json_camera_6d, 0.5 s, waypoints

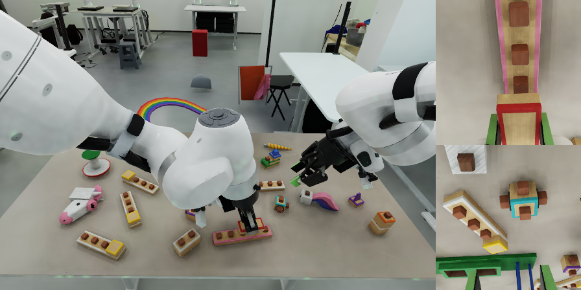R 214 86 649, -53 57 62, -27 58 -77, 54. L 85 203 595, 23 74 63, -18 -61 77, 31. Camera 584, 2 -79 -61
{"right": {"position": [0.214, 0.086, 0.649], "rotation": [0.802, 0.577, 0.155, -0.270, 0.581, -0.768], "gripper": 0.054}, "left": {"position": [0.085, 0.203, 0.595], "rotation": [-0.956, 0.293, 0.012, -0.177, -0.608, 0.774], "gripper": 0.031}}

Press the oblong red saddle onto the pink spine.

{"right": {"position": [0.214, 0.086, 0.649], "rotation": [0.802, 0.577, 0.155, -0.270, 0.581, -0.768], "gripper": 0.054}, "left": {"position": [0.080, 0.212, 0.605], "rotation": [-0.958, 0.288, 0.019, -0.168, -0.610, 0.775], "gripper": 0.000}}
